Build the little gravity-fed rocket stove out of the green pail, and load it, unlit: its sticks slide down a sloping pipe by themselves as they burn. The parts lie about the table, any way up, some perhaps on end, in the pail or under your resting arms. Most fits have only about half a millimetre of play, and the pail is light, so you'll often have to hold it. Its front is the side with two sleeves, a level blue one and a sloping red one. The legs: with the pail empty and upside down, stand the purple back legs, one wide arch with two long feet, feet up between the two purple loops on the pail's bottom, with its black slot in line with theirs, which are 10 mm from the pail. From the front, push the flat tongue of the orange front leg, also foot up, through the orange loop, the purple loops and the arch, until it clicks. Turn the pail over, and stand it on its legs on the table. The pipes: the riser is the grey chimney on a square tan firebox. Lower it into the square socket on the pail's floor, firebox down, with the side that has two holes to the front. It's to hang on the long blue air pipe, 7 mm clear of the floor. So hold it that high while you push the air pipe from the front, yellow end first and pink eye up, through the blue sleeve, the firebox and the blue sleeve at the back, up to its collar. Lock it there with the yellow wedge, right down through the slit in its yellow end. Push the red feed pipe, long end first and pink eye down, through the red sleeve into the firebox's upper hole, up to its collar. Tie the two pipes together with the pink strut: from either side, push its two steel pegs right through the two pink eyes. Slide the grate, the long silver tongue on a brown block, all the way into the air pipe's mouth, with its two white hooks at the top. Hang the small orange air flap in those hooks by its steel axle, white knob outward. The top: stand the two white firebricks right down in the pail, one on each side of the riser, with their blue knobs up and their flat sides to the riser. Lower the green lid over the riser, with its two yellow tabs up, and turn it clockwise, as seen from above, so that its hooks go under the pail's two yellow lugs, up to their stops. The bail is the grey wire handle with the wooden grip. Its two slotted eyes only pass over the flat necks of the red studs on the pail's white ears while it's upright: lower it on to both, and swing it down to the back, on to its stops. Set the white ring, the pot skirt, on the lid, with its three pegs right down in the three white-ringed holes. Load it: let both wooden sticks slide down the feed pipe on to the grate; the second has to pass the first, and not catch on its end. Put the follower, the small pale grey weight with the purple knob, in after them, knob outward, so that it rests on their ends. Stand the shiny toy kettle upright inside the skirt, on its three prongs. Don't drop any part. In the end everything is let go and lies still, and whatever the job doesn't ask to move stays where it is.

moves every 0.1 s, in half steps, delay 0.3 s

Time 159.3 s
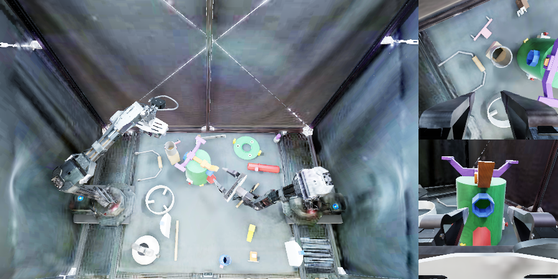C563 R509772343421507562561496579062 L441731374508599508407504538031

R504500493
R507500494
R507502496
R507502496
R507502496
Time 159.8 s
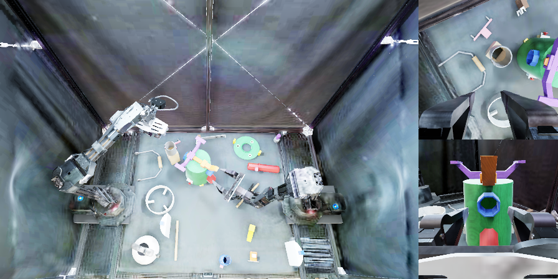C563 R508773343417502556556500583062 L441731374508599508408504538031

R507500496
R507500496
R507500496
R507500496
R507500496
R507500496
R505500497
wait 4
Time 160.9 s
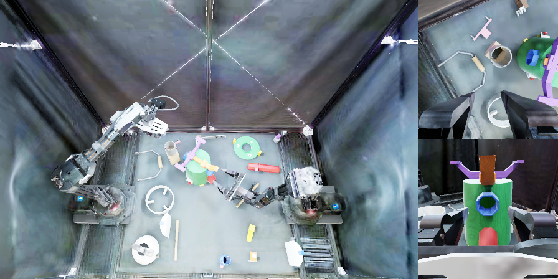C563 R509773343417501556556500583062 L441731374508599508408505538031

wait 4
R484500510
R474500519
R465498523
R476496520
R478496518
R477496516
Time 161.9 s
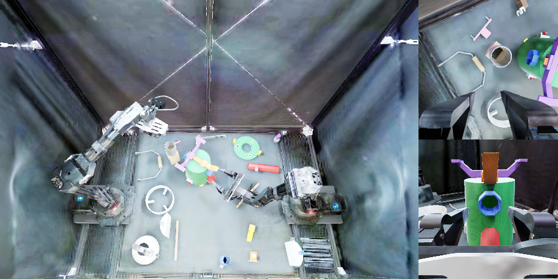C563 R507774344417502555555500583062 L441731374508599508408505538031

R480494517
R482494517
R481494515502500500500
R481494515
R482494517
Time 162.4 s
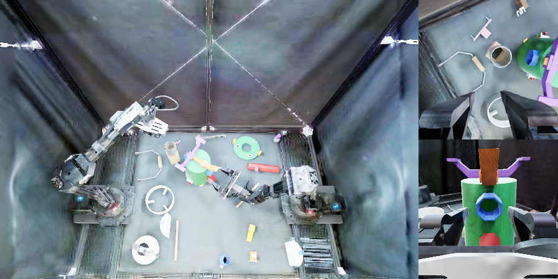C563 R503774347417502556556501583062 L441731374508599508408505538031

R486494512
R490492511
R494494508
R496494507
R496492507
